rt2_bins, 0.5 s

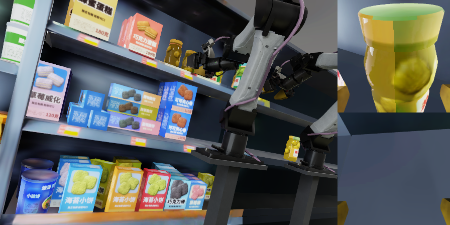R 277 -260 305, 82 0 -57, -2 -100 -2, 94. L 353 182 310, 88 45 -17, 45 -89 -1, 93. Camera -401 646 91, 88 -47 1, -46 -86 23

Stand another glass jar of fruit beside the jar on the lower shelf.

0 128 128 128 128 128 128 0 137 134 126 129 130 130 110
